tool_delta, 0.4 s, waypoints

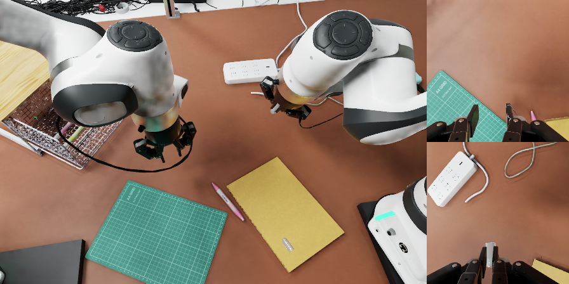R 147 546 444, -5 91 41, 76 30 -58, 12. L -120 580 328, -2 100 3, 92 1 38, 40. Camera 716, -2 85 53, 100 3 0

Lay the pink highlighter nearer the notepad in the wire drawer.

R511491503501501499488 L446550514501497485501
